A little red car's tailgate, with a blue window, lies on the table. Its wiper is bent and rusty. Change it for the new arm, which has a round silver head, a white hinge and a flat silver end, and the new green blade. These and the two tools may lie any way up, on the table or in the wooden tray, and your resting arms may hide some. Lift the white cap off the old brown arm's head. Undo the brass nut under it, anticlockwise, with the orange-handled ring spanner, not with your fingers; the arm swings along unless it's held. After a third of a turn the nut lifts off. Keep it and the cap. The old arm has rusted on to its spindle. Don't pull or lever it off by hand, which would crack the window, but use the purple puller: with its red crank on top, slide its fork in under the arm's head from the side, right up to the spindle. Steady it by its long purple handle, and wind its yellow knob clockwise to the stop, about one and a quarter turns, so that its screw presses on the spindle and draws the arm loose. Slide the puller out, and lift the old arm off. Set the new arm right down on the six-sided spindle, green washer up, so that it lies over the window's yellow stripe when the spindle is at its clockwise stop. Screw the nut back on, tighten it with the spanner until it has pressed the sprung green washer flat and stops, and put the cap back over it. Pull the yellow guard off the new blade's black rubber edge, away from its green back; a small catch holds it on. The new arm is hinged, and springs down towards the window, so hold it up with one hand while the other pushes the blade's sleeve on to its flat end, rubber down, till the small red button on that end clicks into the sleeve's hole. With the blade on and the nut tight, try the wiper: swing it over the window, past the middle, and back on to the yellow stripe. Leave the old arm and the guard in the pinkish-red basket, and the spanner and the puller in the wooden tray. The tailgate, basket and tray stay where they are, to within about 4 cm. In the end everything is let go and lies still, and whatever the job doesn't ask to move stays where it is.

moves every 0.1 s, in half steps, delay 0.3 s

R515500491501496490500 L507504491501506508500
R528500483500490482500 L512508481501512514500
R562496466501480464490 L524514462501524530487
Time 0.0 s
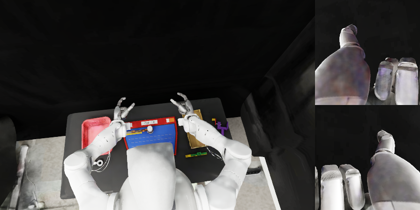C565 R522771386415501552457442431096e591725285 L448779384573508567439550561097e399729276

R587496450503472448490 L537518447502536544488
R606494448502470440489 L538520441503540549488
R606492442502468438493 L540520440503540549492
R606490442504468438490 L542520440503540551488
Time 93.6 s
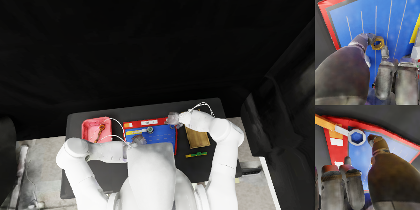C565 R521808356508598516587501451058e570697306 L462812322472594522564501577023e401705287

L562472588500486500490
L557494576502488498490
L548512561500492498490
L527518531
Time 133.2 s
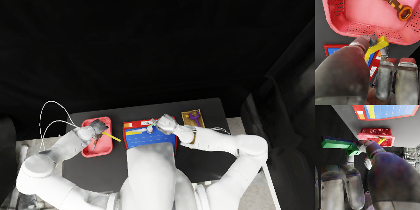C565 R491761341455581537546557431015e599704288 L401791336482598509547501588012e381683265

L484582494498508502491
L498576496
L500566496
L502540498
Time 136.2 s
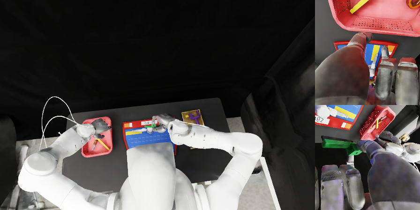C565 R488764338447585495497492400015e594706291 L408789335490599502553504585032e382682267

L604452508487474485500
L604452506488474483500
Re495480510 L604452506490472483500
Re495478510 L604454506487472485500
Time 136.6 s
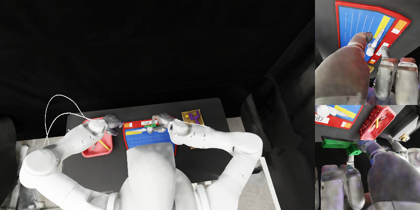C565 R488763338447585495498493400015e594705291 L434777338504600492532506594032e385678269

L606454506487474485500
L600456504489476487500
L596458503489476487500
L570470503493484489500
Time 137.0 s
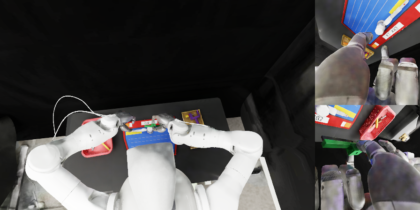C565 R487763338447584495498493400015e594703292 L457766339520597486512512598032e390676274

Re493480509 L542484502495490493500
Re495480508 L520492502496494498500
R500498504 L504498500
hold
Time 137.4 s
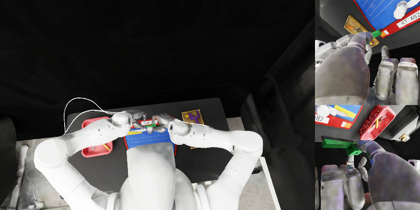C565 R488764338447585495498493400015e593703292 L475758340531594483499518598032e395675280

hold
hold
hold
hold
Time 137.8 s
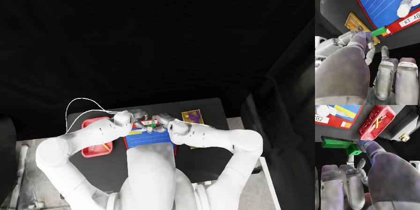C565 R488764338447585495498493400015e593701293 L476757340531593482498519598032e396675281

hold
hold
L502508498502502500500
L505516494
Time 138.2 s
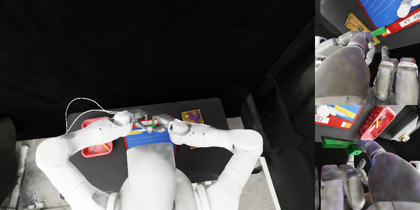C565 R488764338447585495498493400015e593700293 L476758340531593482498519598032e396675281

L511530491502502500500
L513540491504502500500
L509532493
L506520497e517494512
L504510498500500500467e515488508
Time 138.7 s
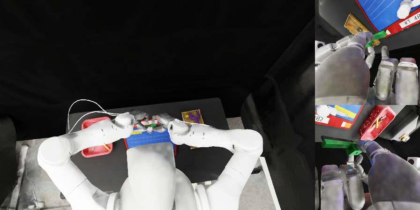C565 R488764338447585495498493400015e593700293 L478762339531594484499517598032e397676282

L502500500500500500467
L500500500500500500494
L500500500500500500494
L500500500500500500494
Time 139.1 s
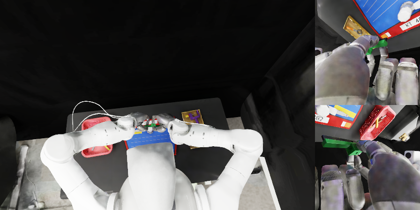C565 R488764339447584495498493400015e593700293 L479766338531594484499517599008e400676284

hold
R500500498500500498527
R500500498500500500527
R500500500500500500519
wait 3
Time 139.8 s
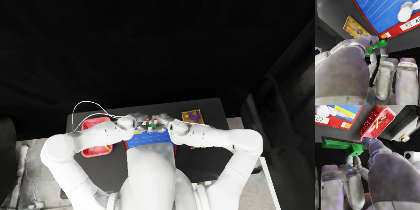C565 R488764338447585495498493400036e593700293 L479766338531594484499517599008e400676284

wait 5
R506490501
R512480501
R512484505501496494500 L490508503
R509492509501492488500 L480516504502500502494
R485534515505484474500e454478536 L451538505506498505494
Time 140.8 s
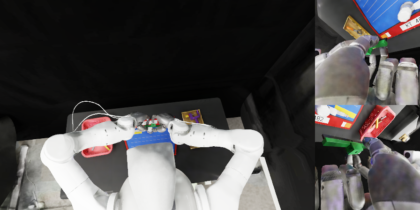C565 R488762338447585495498493400037e593699293 L479766338531594484499517599008e399677284

R460576518508476463500e412484560 L427558509506498505494
R469546507506484478500 L413568510506498505494e481520490
R488508499502496496500 L409572509507498507494e483522492
R477546510504488480500 L408572511507498507494
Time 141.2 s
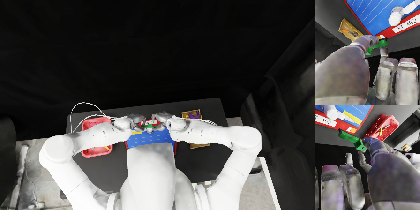C565 R488767341461592493505495400037e589696297 L471772340529595487498514599008e397678283

R454592518508476461500 L409574509507496507494
R439602512508470457500e359512543 L407574509507496507494
R439602512506470456500e353516528 L407574509505498507494
R440598516508470457500 L411572509505498507494
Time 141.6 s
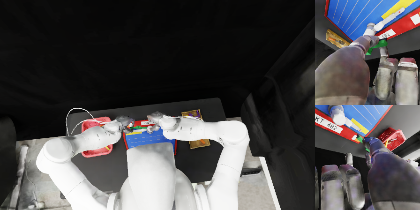C565 R483777344477597494515497401037e575697303 L451787343524597493496508600008e394684281

R441596510508472459500 L415570508507498507494
R457568504505480472500 L439550504506498505494
R468544499502486484500 L462534500
R488520501501494492500 L484514500
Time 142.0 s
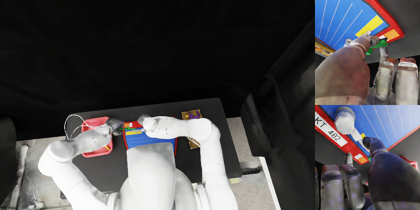C565 R471799348512599499534495406037e546702308 L431802345519598499493502600008e391693280

R494504495e500512496 L498504498
Re506510499
R502504498
hold
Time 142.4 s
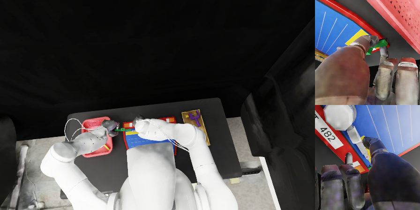C565 R466807349523597502541492409037e533709305 L424808346517598501493501600008e391697280

hold
hold
hold
hold
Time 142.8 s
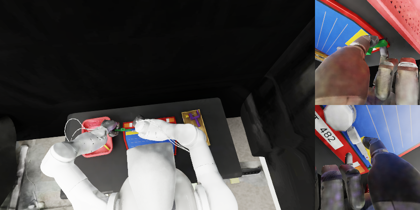C565 R466807349523597502541492409037e534710305 L424808346518598501493501600008e391697280

hold
R502510500
R502518500
R500532496
R502542496
R500532496e503538488
R500518496e507530491
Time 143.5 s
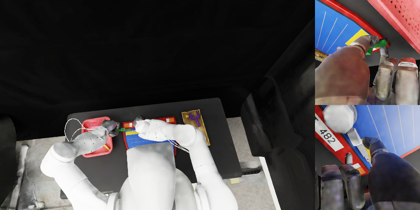C565 R467809349523597502540492409038e533711305 L424808346518598501493501600008e391697280

R504512496500500500461
R500504500500500500461
R500500500500500500486
R500498498500500500486
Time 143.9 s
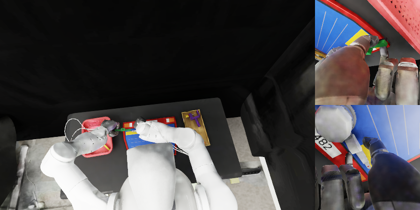C565 R467816348523597502541492409027e533718303 L424808346518598501493501600008e391697280

R500498500500500500486
hold
hold
R500500500500500504490
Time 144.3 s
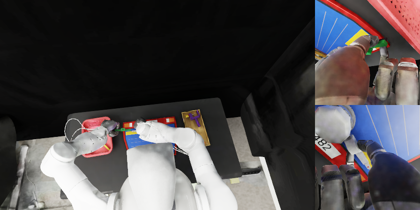C565 R467816348523597502541492409017e533718303 L424808346518598501493501600008e391697280

R500498500499500506490
R500496500501500514490
R500496500500500520490
R502496502498500522490
R500496502498500522490e544518498
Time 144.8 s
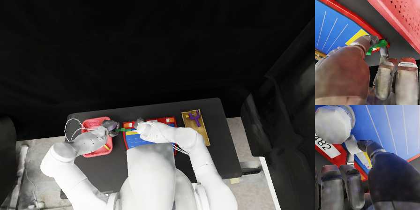C565 R467816348519598502541494409017e535718303 L424808346518598501493501600008e391697280

R500494500500500522490e545520496 L508506501
R502496500500502522490 L518512500
R502496502500500516490 L532518501498502500494
R500498502499500510490 L546522500
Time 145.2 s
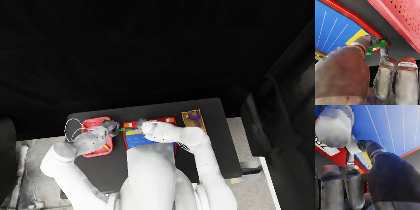C565 R467815348504600501542499409017e543720303 L424808346518598501493501600008e392698280

R496496500499500508490 L544516498
R488494497501498506490 L540504498500506496495
R484492496501498506490 L530498501500506496495
R480490496501498508490 L522496500500506496495
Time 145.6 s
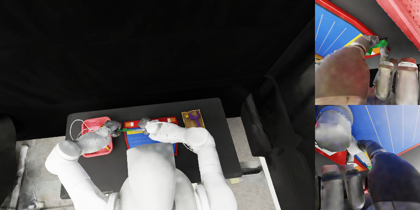C565 R470815349497600500540501408017e548721303 L427813346515599500490502600008e394700282

R480490496501498508490 L522496498500506496495
R480490496501498508490 L522496498500506496495
R480490496501498506490 L522496498500506496495
R480490496501496506490 L522496498500506496495
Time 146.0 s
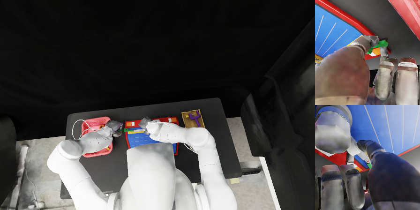C565 R471816349497600500540501408017e548721303 L429813347515599500490502600008e395701283

R480490496499496508490 L520498498500506496495
R480490496499498508490 L520498496500506496495
R480490496501498506490 L522496496500506496495
R480490496501498506490 L522496498500506496495
R480490496501498508490 L520498498500506496495
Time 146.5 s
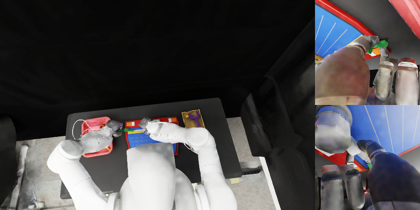C565 R471816349497600500540501408017e548721303 L429813347515599500491501600008e395701283

R480490496501496508490 L520498496500506496495
R480488496501496506490 L518496496499506494495
R480488496501498506490 L517496496499506494495
R480490496501498508490 L510498497500506496495
R480490498499498508490 L502498498500506496495
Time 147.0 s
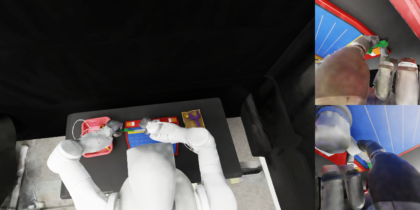C565 R471816349497600500540501408017e548721303 L429813347515599500491501600008e395701283

R480490498499496508490 L496498498
R480490498501496506490 L492498497
R482490498501498506490 L494498497
R486490499501500506490 L496500500
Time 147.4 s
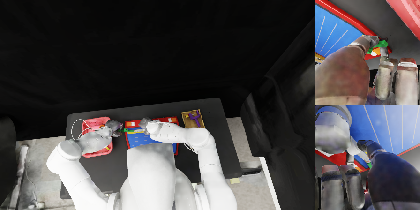C565 R470816349497600500540501408017e548721303 L429813347517599499493502600008e395701283

R488490499
R488492501
R488492501
R488492501
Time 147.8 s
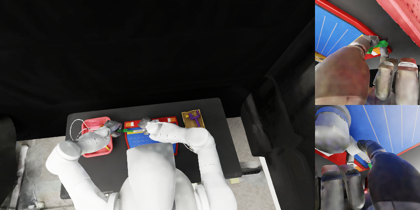C565 R469815348496600500540501409017e548721303 L428813346518598499494502600008e394701282

R488492501
R488492499
R488492499
R488492501
R490492501 L498500500
R490492499 L496500500
R492492499 L492500499
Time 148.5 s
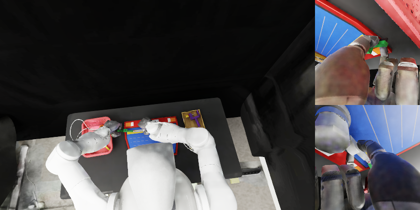C565 R469815348496600500540501408017e548721303 L427813346518598499494502600008e394701282

R496494500 L486500499
R496496500 L488500499
R496496500 L492500499
R496496502 L496500502
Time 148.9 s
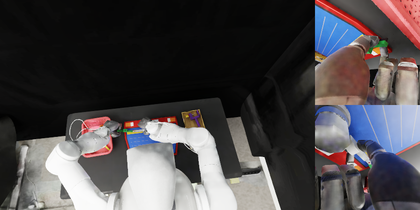C565 R469815348495600500540502409017e548721303 L427813346518598499494502600008e394701282

R496496502
R496496500
R496496500
R496496502
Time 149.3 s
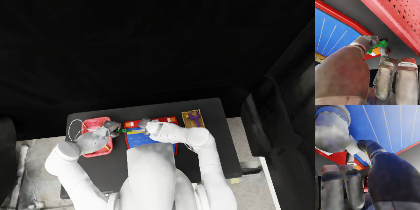C565 R469815348494600500541502409016e549721303 L425813346518598499494502600008e393701282

R496496502
R496498500
R496498500
R496496502502498504490 L500498496502498500495
R498496502501498506490 L501498494502496498495
R498496500499500510490 L501496492502492496495
R498494500499500514490 L505494488505488494495
R500494500498500516490 L503492488505488494495
R500494500498500516490 L503492486505488494495
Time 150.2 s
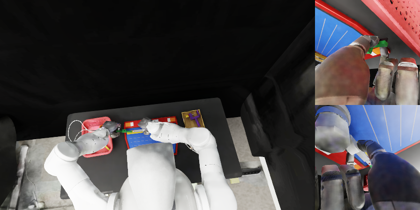C565 R469815348492600500541503409016e549721303 L425813345519598500493501600008e393701281

R498496500499500512490 L503494490504490496495
R498498500499500508490 L501496494502494496495
hold
hold
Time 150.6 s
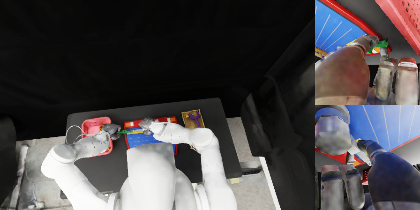C565 R469814348482598499541506409016e553722302 L427811342522597505484499599008e390700279

hold
hold
hold
hold
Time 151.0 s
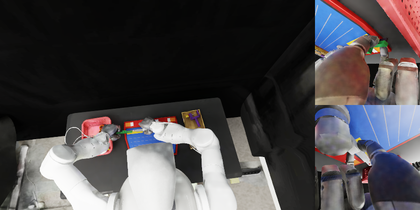C565 R469814348479598498541507409016e554723302 L427811342524597506482498598008e390700278

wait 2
L506500503500500502495
L512498503500500504495
L522498504499500508495
L530498505501502508495
L532498505
L530500505500500502495
L522502502
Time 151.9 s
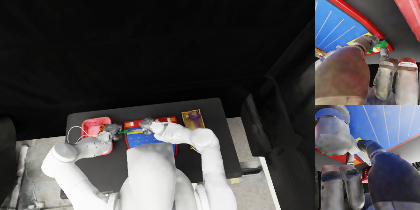C565 R469814348479598498541507409016e554723302 L429811342521598506481498598008e391700280

L514502499
L504502500
hold
hold
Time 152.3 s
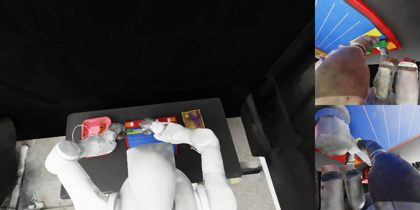C565 R469814348479598498541507409016e554723302 L435810343519598507482497598008e394699283

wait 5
L504498500
L506498501
L506496501
L506496501
L504498502
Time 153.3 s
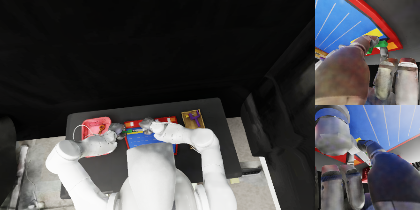C565 R469814348479598498540507409016e554723302 L436811343519598506482497598008e395700283

L504500502
L506500501
L506500501
L506502501
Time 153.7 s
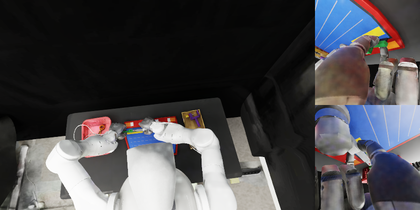C565 R469814348479598498540507409016e554723302 L437810343519598506482497598008e395699283

L506502501
L506502501
L508502501
L508502501
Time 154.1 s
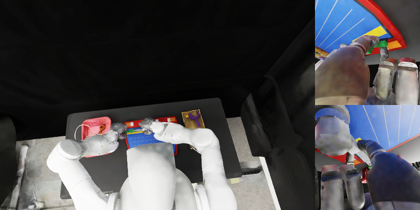C565 R469814348479598498540507409016e554723302 L439810343519598506482497598008e396700284

L506500503
L506500501
L506502501
L508502501
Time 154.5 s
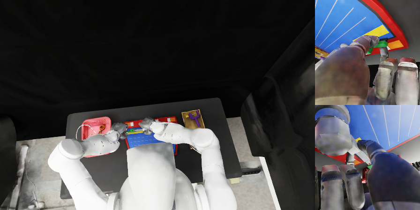C565 R469814348479598498540507409016e554723302 L440811344519598506482497598008e396700284

L508502501
L508502501
L506500501
L506500501e511494509
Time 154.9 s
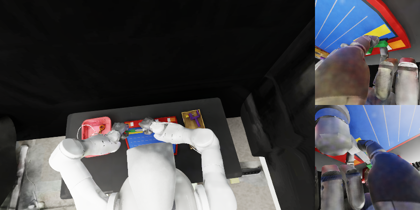C565 R469814348479598498540507409016e554723302 L441811344519598506482497598008e397700285

L508502503e513496509
L508502503
L508502501
L506500501
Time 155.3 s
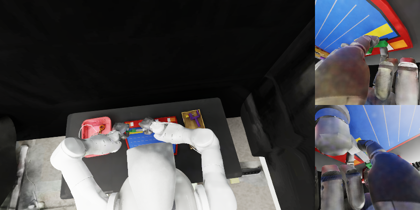C565 R469814348479598498540507409016e554723302 L443811344519598506482497598008e399700286

L506500501
L506502501
L508502501
L512500501500504496495
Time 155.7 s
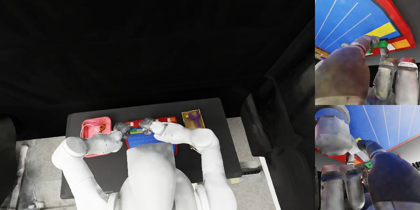C565 R469814348479598498540507409016e554723302 L444812344519598506482497598008e400700287

L500500500500500500495
L500500500
hold
hold
